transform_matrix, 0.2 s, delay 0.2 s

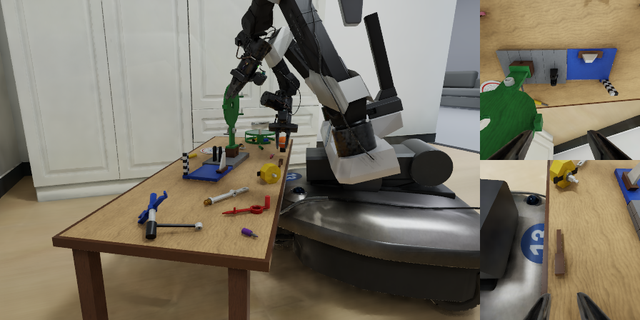R 166 -106 359, 1 51 -86, 100 0 1, 26. L 324 50 553, 53 -5 -84, 9 100 0, 53. Camera 76 1048 600, 21 -95 -25, -98 -21 0
right matrix: -0.005 1.000 0.007 0.166 0.861 0.000 0.508 -0.106 0.508 0.009 -0.861 0.359; gripper: 0.026
left matrix: -0.840 0.093 0.534 0.324 0.078 0.996 -0.051 0.050 -0.537 -0.001 -0.844 0.553; gripper: 0.053

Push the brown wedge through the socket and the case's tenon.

right matrix: 0.008 1.000 -0.008 0.164 0.862 -0.003 0.507 -0.082 0.507 -0.011 -0.862 0.341
left matrix: -0.839 0.093 0.537 0.325 0.079 0.996 -0.049 0.050 -0.539 0.001 -0.842 0.553
